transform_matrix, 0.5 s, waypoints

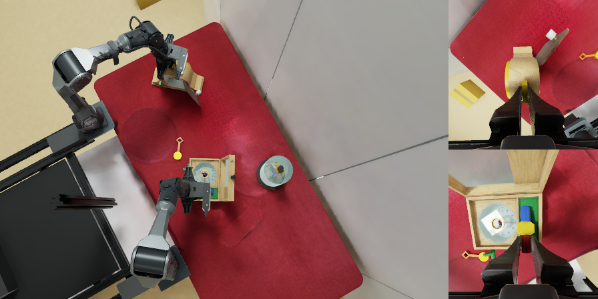R 214 -122 90, 21 -10 -97, -50 -86 -2, 18. L 357 321 171, 13 -10 -99, -64 -77 -1, 9. Camera 283 -223 1397, 8 14 -99, 88 -48 0
right matrix: 0.838 -0.502 0.215 0.214 -0.492 -0.864 -0.102 -0.122 0.237 -0.020 -0.971 0.090; gripper: 0.018
left matrix: 0.755 -0.642 0.132 0.357 -0.634 -0.767 -0.103 0.321 0.167 -0.006 -0.986 0.171; gripper: 0.009

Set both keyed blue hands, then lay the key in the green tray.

right matrix: 0.843 -0.496 0.208 0.209 -0.480 -0.868 -0.125 -0.126 0.242 0.005 -0.970 0.067; gripper: 0.016
left matrix: 0.757 -0.641 0.126 0.356 -0.632 -0.768 -0.107 0.319 0.166 0.002 -0.986 0.171; gripper: 0.000
